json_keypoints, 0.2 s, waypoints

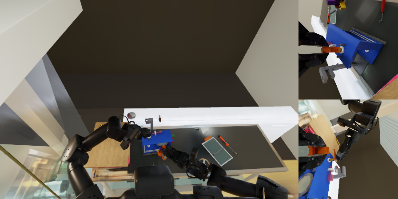R 341 -107 249, 61 78 -13, 73 -62 -27, 20. L 472 -14 239, 42 -56 -71, 80 60 0, 18. Camera -85 24 1179, 68 -4 -73, -3 -100 2
{"right": {"points": [266.7, -200.6, 264.3, 325.8, -94.8, 254.3, 355.2, -119.8, 243.7]}, "left": {"points": [421.0, 53.8, 323.9, 487.0, -2.5, 238.9, 456.8, -25.0, 238.7]}}

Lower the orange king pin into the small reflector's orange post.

{"right": {"points": [269.9, -168.1, 216.9, 333.5, -67.3, 200.0, 349.0, -79.5, 197.4]}, "left": {"points": [421.1, 54.0, 323.9, 479.9, -7.8, 238.9, 463.9, -19.8, 238.8]}}
